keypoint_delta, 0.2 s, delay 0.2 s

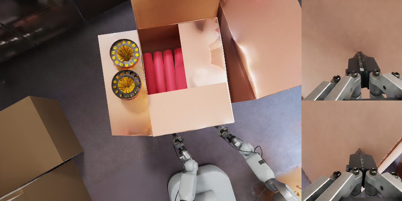R 511 1377 -79, -66 37 65, 57 -32 76, 0. L 177 1365 -135, -39 37 84, 75 -40 53, 0. Camera 1794, 0 100 8, 100 0 0

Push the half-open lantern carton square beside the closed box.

R494508493500500500500501500 L458512486501500501501500501
